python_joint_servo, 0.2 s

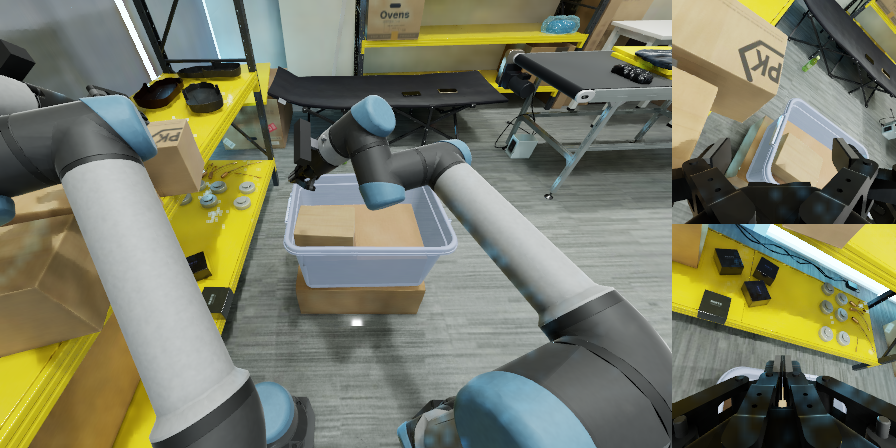R joints -158 -93 87 -122 -62 -71, 448 201 824, 33 64 -70, 88 5 46, 1. L joints -146 -108 75 -97 -123 -14, 338 475 996, 75 -15 -64, 32 -77 56, 85. Camera -120 77 1240, 69 3 -72, 2 -100 -2
right.servo_j([-2.758, -1.620, 1.524, -2.138, -1.083, -1.246])
right.gripper.move(0.001)
left.servo_j([-2.554, -1.890, 1.316, -1.699, -2.144, -0.239])
left.gripper.move(0.085)

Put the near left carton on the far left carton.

right.servo_j([-2.813, -1.523, 1.618, -2.282, -1.178, -1.243])
right.gripper.move(0.000)
left.servo_j([-2.896, -1.933, 1.426, -1.826, -1.919, -0.422])
